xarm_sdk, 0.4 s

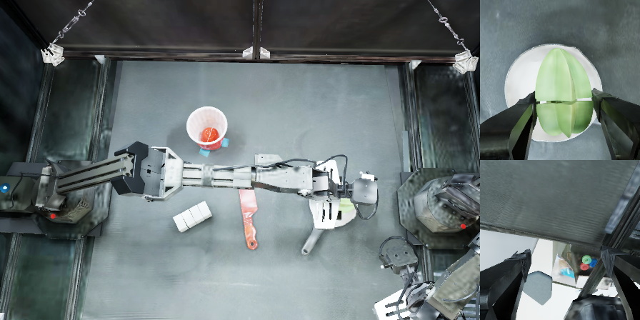R -243 -311 127, -9 -3 -100, 26 -97 1, 65. L -7 -199 81, -3 -49 -87, -100 6 0, 47. Camera -197 14 1028, 30 2 -95, 3 -100 -1
right.set_servo_cartesian([-243.0, -310.7, 126.8, 179.6, 5.7, 15.1])
right.set_gripper_position(825)
left.set_servo_cartesian([-7.5, -199.4, 80.8, -180.0, -29.6, -93.7])
left.set_gripper_position(593)

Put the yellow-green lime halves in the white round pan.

right.set_gripper_position(835)
left.set_servo_cartesian([3.7, -202.6, 27.8, -179.9, -29.3, -93.6])
left.set_gripper_position(503)
